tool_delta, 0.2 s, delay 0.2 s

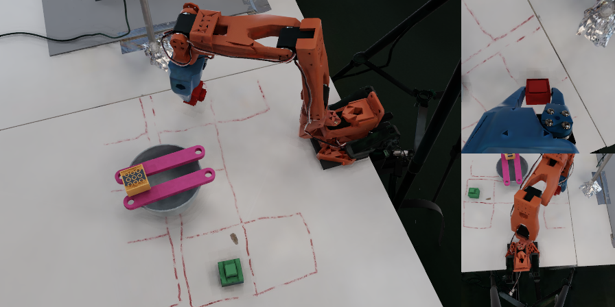R -64 599 425, -6 100 6, 25 -4 97, 30. Camera 659, 0 89 46, 100 0 0

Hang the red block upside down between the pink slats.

R499469469504531486470
